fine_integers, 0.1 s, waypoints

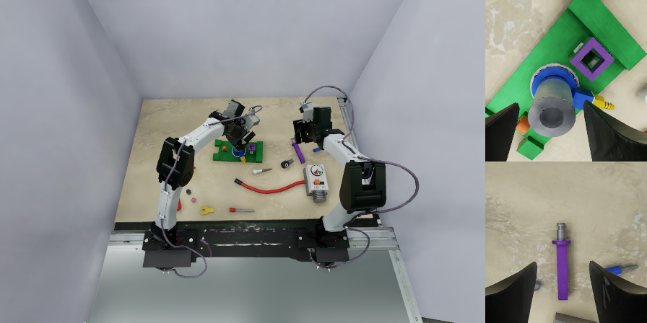R 429 -259 123, 70 18 -69, 27 -96 1, 56. L 422 24 78, 29 -39 -87, -81 -58 -1, 69. Camera -163 8 966, 48 0 -88, -1 -100 -1
42904,-25879,12279,-27792,-3835,-11904,5571,42183,2383,7794,25250,-12965,6659,6858

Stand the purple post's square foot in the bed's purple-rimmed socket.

41898,-26367,8779,-28663,-4044,-10406,5545,41184,2395,13794,25039,-11680,7474,6884
